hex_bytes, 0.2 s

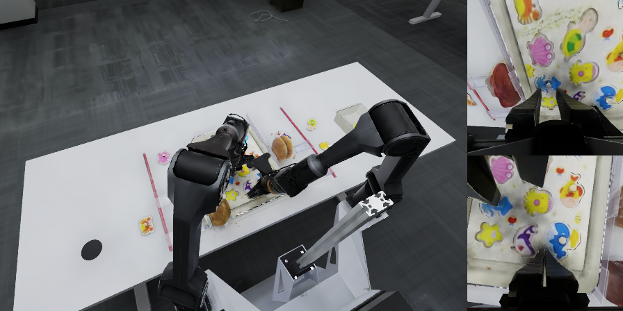R 97 724 374, -18 93 31, 84 -1 54, 0. L -23 696 407, -13 99 -7, 96 14 26, 28. Camera 748, 0 82 57, 100 0 0

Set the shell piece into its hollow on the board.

8047FA801800800800FFF8068017FE800800800B87
